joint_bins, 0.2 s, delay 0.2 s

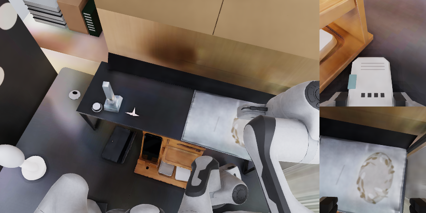R joints -1 -52 1 -152 0 114 45, 330 -313 433, 23 -1 -97, -2 -100 0, 78. L joints -113 51 40 -115 -8 149 -56, 230 -218 17, 41 20 -89, 43 -90 -1, 43. Camera 8 6 1133, 43 2 -90, 8 -100 1

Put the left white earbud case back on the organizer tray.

128 128 128 128 128 128 128 255 125 122 132 125 130 124 129 126
